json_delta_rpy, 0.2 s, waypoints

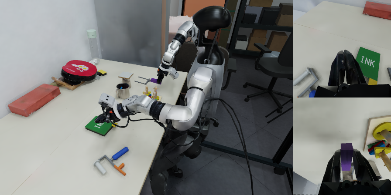R 247 -143 74, 28 -1 -96, 0 100 -1, 20. L 359 340 131, 84 29 -45, 33 -95 -1, 2. Camera -16 792 627, 28 -77 -57, -94 -35 0

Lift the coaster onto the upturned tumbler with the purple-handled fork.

{"right": {"position": {"x": -12.8, "y": -8.0, "z": -47.8}, "rotation": {"roll": -0.3, "pitch": -5.0, "yaw": 0.4}, "grip": 0.00}, "left": {"position": {"x": 0.3, "y": 0.5, "z": 0.1}, "rotation": {"roll": 0.1, "pitch": 0.1, "yaw": -0.3}}}
